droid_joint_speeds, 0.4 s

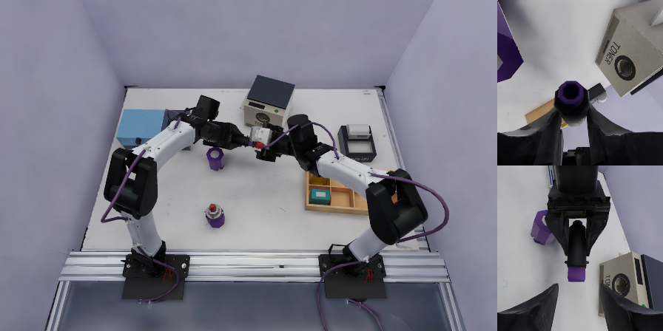R joints 31 92 56 8 -29 -47, 362 -18 155, 42 81 -41, 85 -20 48, 58. L joints -22 105 80 -32 13 -98, 395 54 119, 36 -42 -83, 85 -21 48, 32. Camera -150 10 957, 47 1 -88, 0 -100 -1

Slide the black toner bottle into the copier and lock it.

[0.00, 0.00, 0.01, 0.00, 0.00, 0.00, 0.32, 0.00, 0.00, 0.00, 0.00, 0.00, 0.00, 1.00]
